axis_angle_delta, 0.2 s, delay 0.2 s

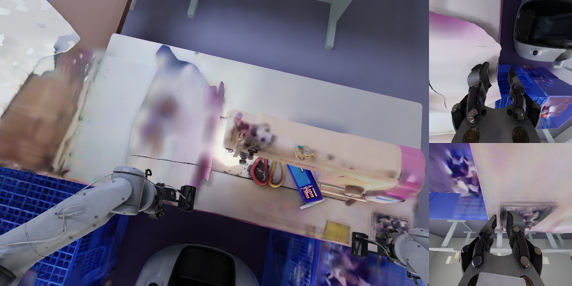R 321 -501 14, 2 -21 -98, 100 5 1, 20. L 290 201 34, -3 -28 -96, -99 -10 6, 37. Camera 297 90 916, 24 1 -97, 22 -97 5

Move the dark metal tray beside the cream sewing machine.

right position: 0.0 0.0 0.0; rotation: 0.01 0.99 -0.11 0.5; gripper: 1.8
left position: 0.0 0.0 0.0; rotation: 0.03 0.90 -0.42 0.4; gripper: 3.2
